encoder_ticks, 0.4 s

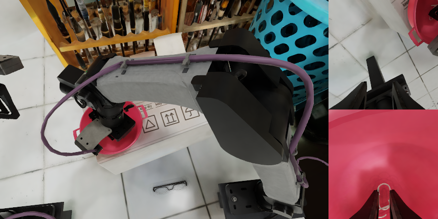R joints 59 130 97 -56 -8 -77, 203 73 23, -11 10 -99, 70 72 -1, 11. L joints -1 83 71 -84 14 23, 215 267 174, -11 -23 -97, -38 -89 26, 27. Camera 25 -19 539, 42 -10 -90, -11 -99 6
2720,3525,3150,1415,1956,1176,11,2037,2996,2856,1093,2203,2307,27

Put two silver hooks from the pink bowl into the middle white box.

2720,3509,3157,1400,1957,1185,6,2037,2996,2856,1093,2203,2307,28
